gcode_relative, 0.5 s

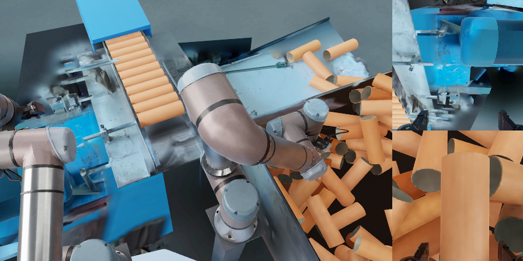R 119 -546 215, -3 -2 -100, -45 89 0, 87. L 380 289 598, 49 -2 -87, 1 100 -1, 88. Camera -317 56 1390, 50 -21 -84, -39 -92 0

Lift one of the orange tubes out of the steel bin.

T1 G91 G1 X0.4 Y-0.2 Z1.3 A0.0 B0.0 C0.0 S22.7
